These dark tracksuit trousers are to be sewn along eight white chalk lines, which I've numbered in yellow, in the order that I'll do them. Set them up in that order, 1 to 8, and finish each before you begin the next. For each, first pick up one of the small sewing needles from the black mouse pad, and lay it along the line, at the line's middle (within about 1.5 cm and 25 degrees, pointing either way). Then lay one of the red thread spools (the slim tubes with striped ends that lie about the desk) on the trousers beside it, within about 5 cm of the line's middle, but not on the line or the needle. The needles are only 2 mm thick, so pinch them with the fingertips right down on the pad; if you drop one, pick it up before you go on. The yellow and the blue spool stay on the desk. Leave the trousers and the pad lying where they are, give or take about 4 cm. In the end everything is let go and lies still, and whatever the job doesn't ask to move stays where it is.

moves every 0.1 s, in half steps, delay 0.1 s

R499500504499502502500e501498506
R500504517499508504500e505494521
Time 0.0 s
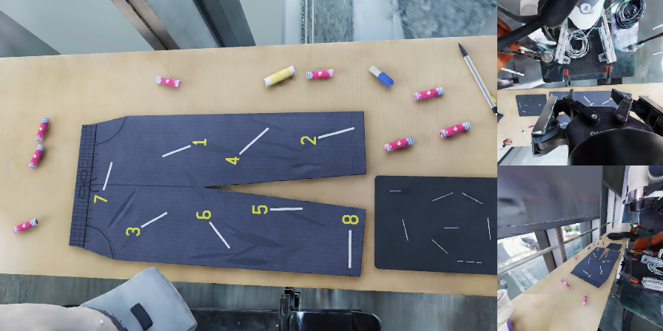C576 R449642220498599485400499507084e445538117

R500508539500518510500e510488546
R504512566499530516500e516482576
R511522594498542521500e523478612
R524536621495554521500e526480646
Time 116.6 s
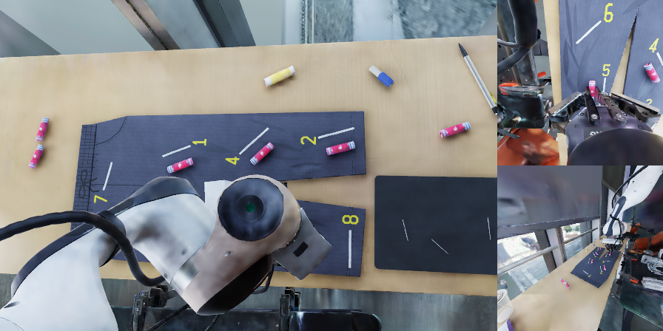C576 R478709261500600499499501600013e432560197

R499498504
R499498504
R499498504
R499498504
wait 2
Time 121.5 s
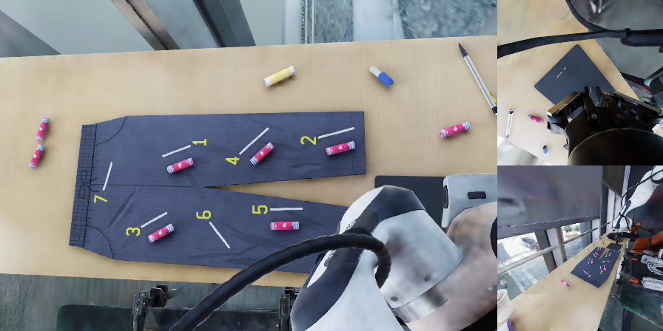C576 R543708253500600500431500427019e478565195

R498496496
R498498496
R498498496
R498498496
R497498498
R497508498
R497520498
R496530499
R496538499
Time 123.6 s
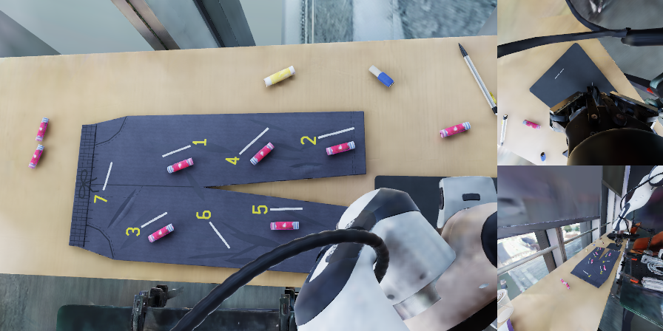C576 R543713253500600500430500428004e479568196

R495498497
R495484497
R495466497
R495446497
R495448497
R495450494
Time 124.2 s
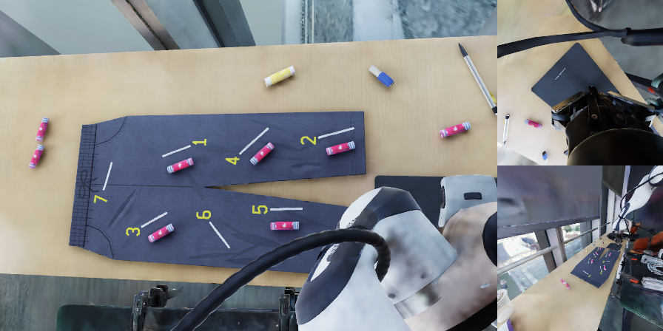C576 R544712254500600501430501428001e479568196

R492458490
R492464487
R490468486
R490468486
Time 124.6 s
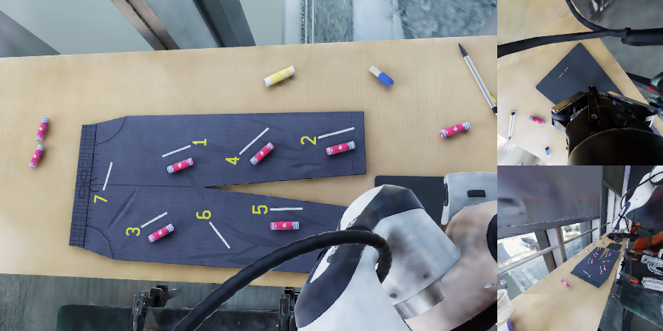C576 R544710255501600501430501428001e479566195

R491470489
R491478489
R492488490
R496498492
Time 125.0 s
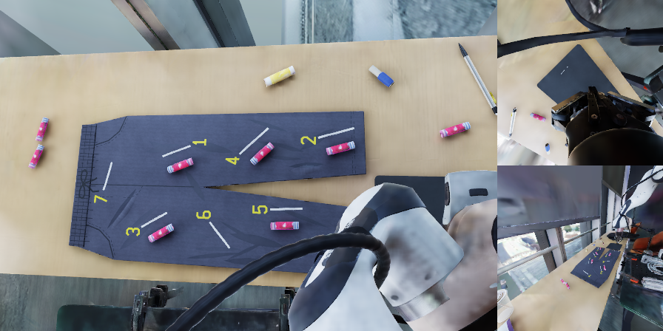C576 R543706254500600500431500428001e477564194

R499504494
R501506498
R503504502
R504502505
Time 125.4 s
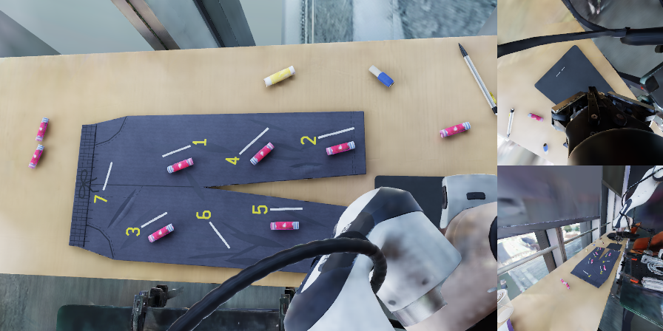C576 R542706253500600499431499428001e477563194

R505502506
R505502506
R505502506
R505502506
R505502506
R505502506
R494496515
R486488524
R447480532500502500500
R411474534500504500500
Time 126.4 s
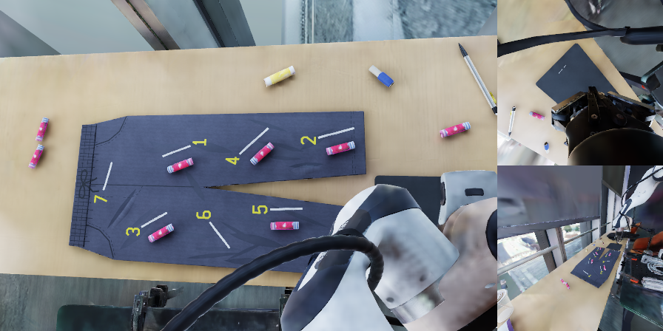C576 R541705255500600500430500428001e476563194

R365470527499506502500
R331468513499506502500
R313470498499506502500
R306474486502506501500
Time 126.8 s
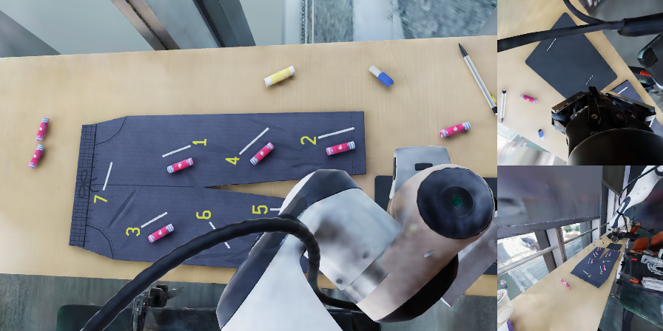C576 R523703262500600499429499430001e468560194

R309478478502506501500
R312482473503508499500
R313488472503508499500
R315492473503508499500
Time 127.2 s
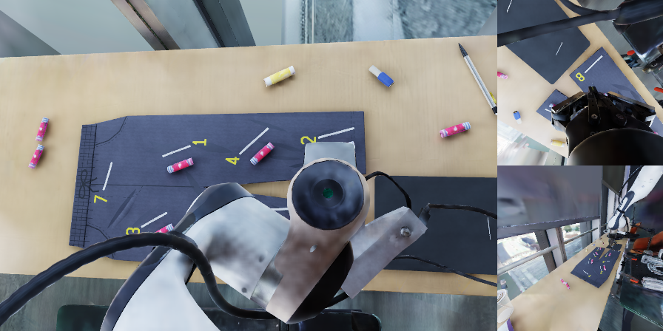C576 R494701263500600499427499432001e456554191

R317500474502508501500
R321506475502506501500
R349514477502506501500
R374520479
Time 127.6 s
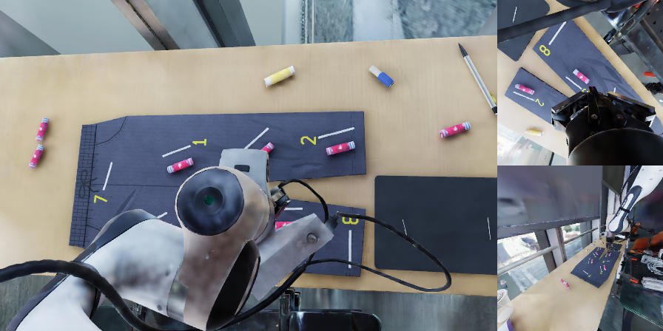C576 R465702262500600499425499434001e446551188

R413524482
R442528485500504500500
R472532488
R487534491
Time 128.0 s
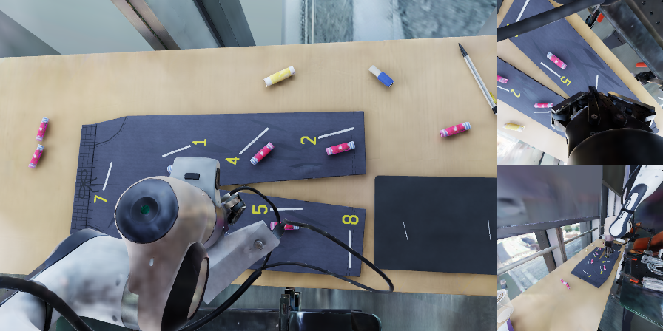C576 R450705260500600499424499435001e441551189

R495528494
R498520496
R498512499
R498508499
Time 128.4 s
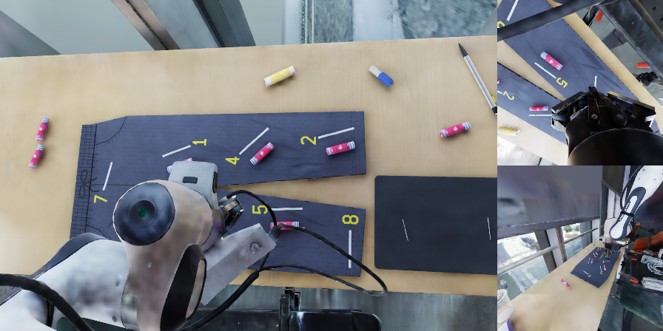C576 R449708259500600499424500435001e440552190

R497506501
R498506499
R498506499
hold
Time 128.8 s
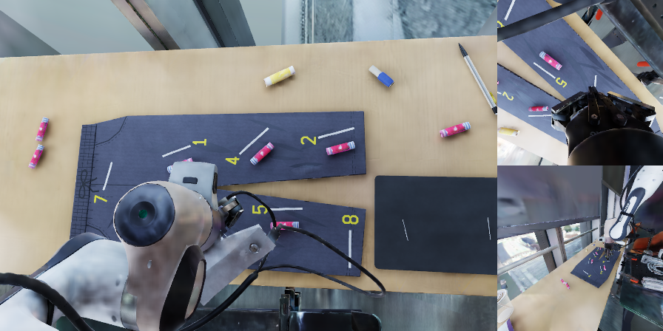C576 R449709259500600499423500436001e440553191

hold
hold
hold
hold
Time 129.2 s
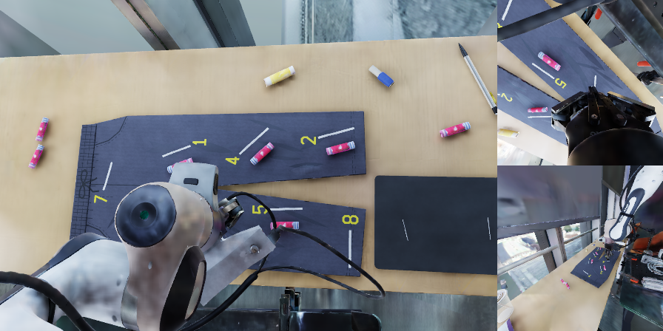C576 R449709259500600499423500437001e440553191

hold
hold
hold
R494502491
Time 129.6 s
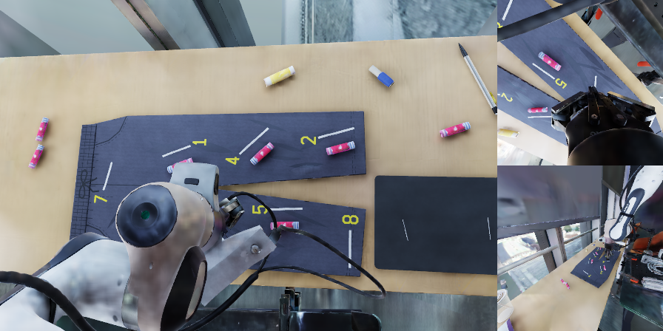C576 R449709259500600499423500436001e440553191

R487506479
R490510483
R493510485
R497506493501502498514
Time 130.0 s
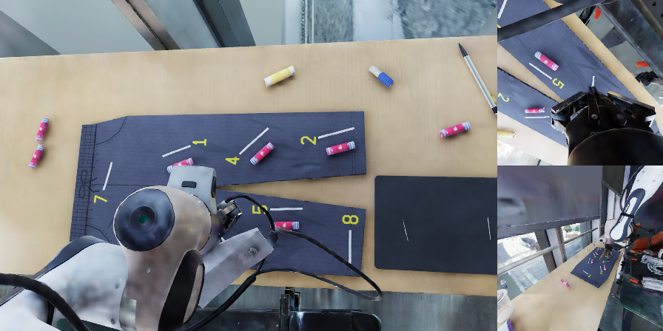C576 R448710258499600500423499436001e440553191

R501504496501502498512
R494488498501504498510
R487474501
R452456513500516500523
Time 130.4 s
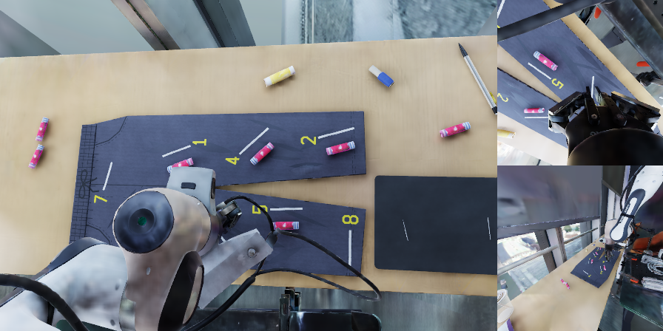C576 R447710258500600500423500436012e439553191

R421440526498526499524
R377436542498540499522
R347438553496548499513
R334450559496554499505
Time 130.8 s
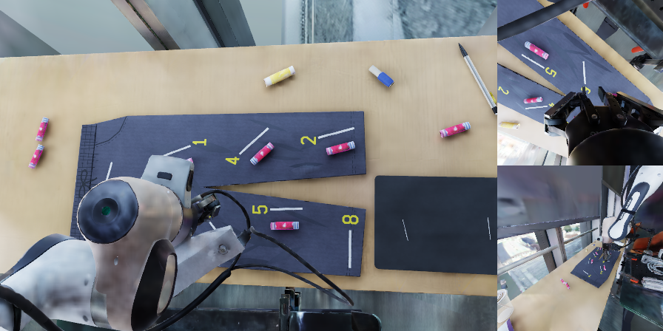C576 R436704263499600502416500446034e435552188

R333464563495556497500
R338478566493558495500
R342494571495560494500
R343506577493560493500
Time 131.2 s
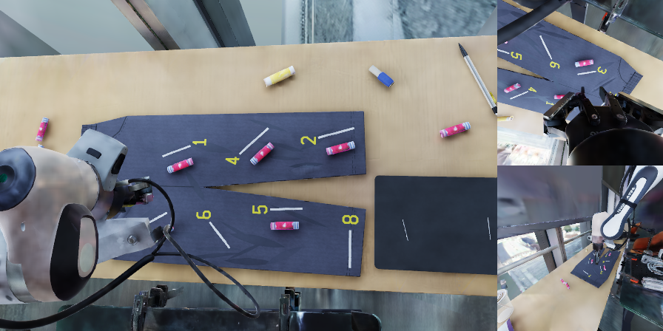C576 R405696273497600502404497474036e423554187

R342514579493560493500
R338520581495560494500
R336524584495560494500
R337530582496558492500
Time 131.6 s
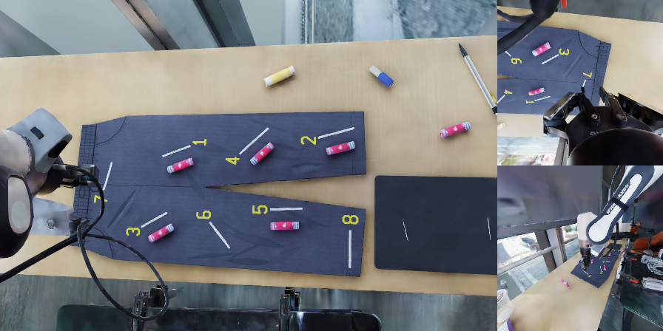C576 R383697282497600502400497499036e413561190

R340534582496558492500
R360540574496550492500
R380544566496544492500
R416546549497532491500
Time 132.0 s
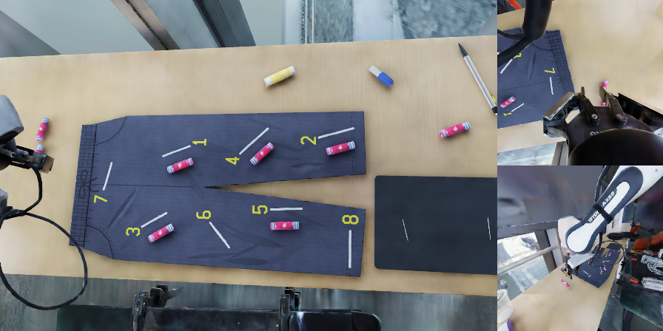C576 R360700291496600501403496525036e403575195

R444546537498524492500
R470532523498514492500
R485518511498510492500
R492504504497506493500
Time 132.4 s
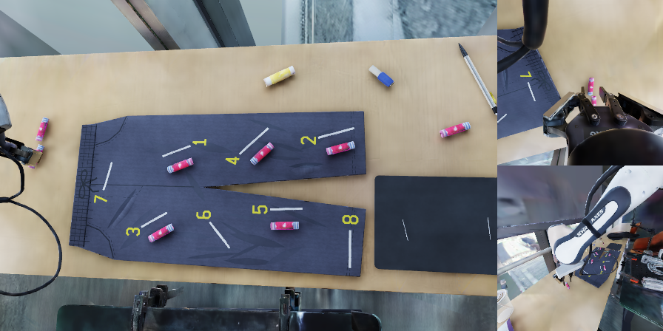C576 R351706297497600501406497535036e398587199

R496496499496504492500
R498494496496504492500
R499496494496504492500
R499500494497504493500
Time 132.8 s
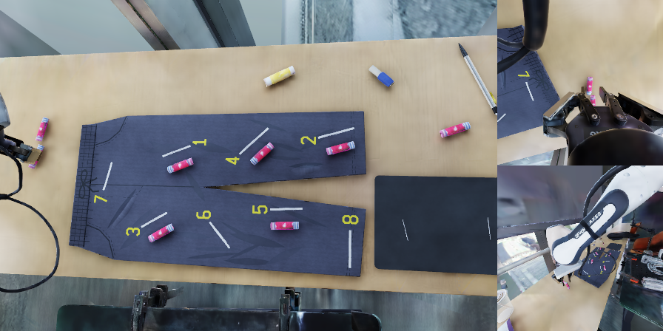C576 R351706298498600500407498536036e397589199

R498502496
R499504497
hold
R504500501
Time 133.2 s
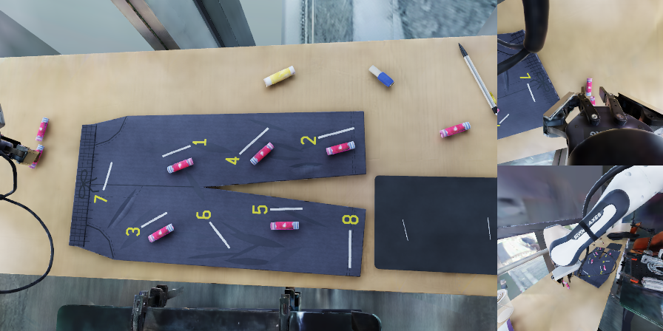C576 R350706297500600499407500537036e397590199

R504498501
R504498501
hold
hold
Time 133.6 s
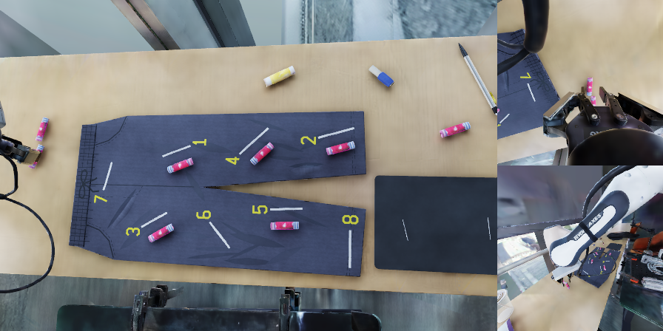C576 R350707297500600500407501537036e396590199

hold
R503512499
R503528499
R503536499
R502540501
R498532506
R495520511
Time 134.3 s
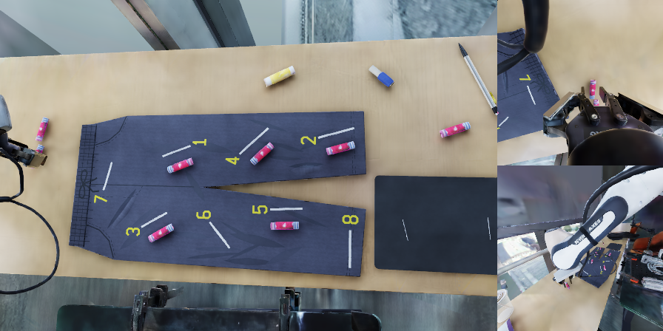C576 R352711296502600498407503537036e396592200

R492512512504498505500
R492506512504498505500
R492506512504498505500
R492506512504498505500
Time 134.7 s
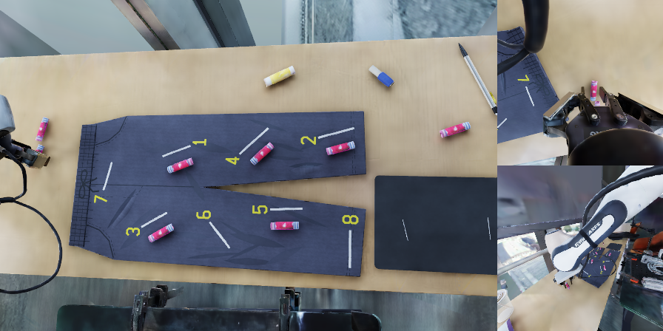C576 R352712296502600498407503537036e396593200

R492506512504498505464
R494506508504498505464
R497506505502498504466
R499504502502498501475
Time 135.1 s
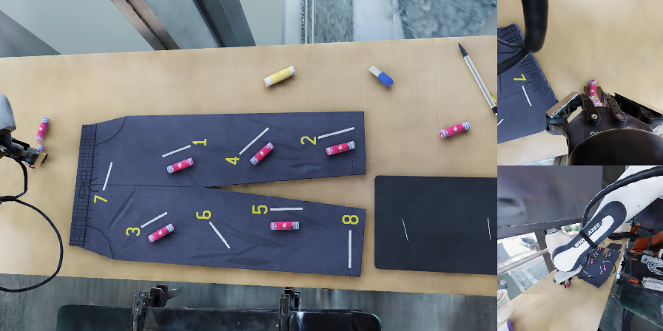C576 R351712297501600500407501537020e396593200

R498502499500498500484
R498502499500500500487
R498492499500500500487
R498480499500500500487
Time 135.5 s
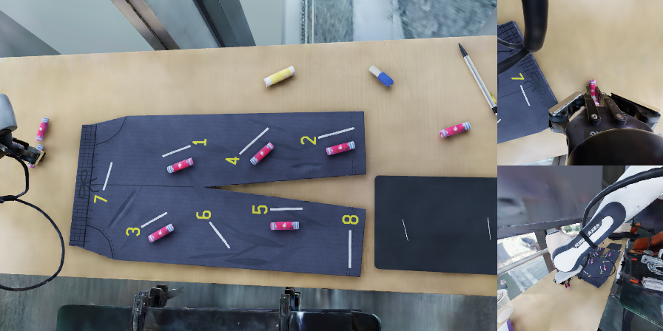C576 R351713297500600500407500536013e396593200

R499464497
R499448497
R503452495
R506460492
R509472487
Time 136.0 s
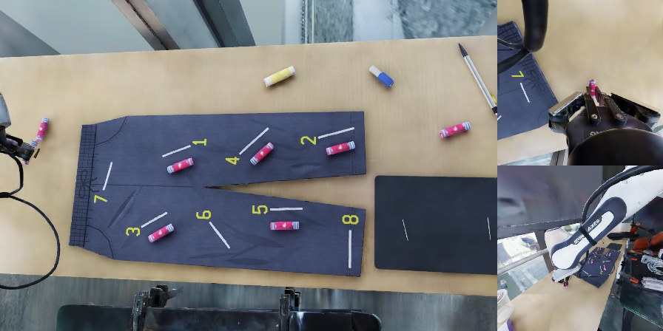C576 R349709299499600502407498536013e397592200

R514482483495500497490
R514484483495500497490
R514484483495500497490
R514486483495500497490
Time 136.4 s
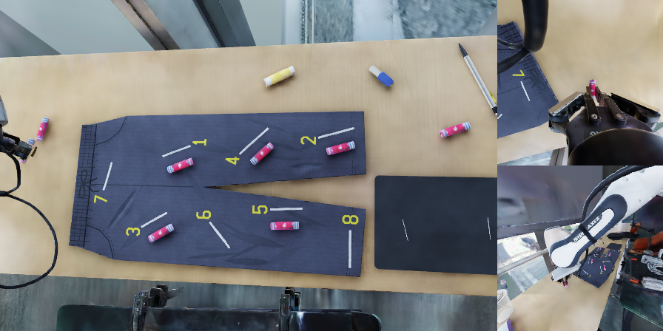C576 R349708299499600501407498536013e397591200

R512488486
R508492488
R503496492
R501500496
